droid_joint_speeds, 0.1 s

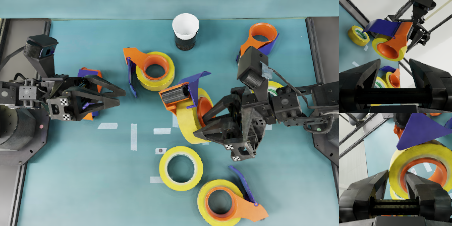R joints 3 -16 42 10 7 26, -35 -52 222, -8 84 -53, 83 -23 -50, 26. L joints 12 -25 70 19 -47 -64, 27 126 235, -1 -100 -1, -63 0 77, 50. Camera -135 -4 679, 28 4 -96, 1 -100 -4

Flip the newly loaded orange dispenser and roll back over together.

[0.06, -0.01, 0.07, 0.09, -0.78, 0.04, 1.00, 0.00, 0.00, 0.00, 0.00, 0.00, 0.00, 0.20]
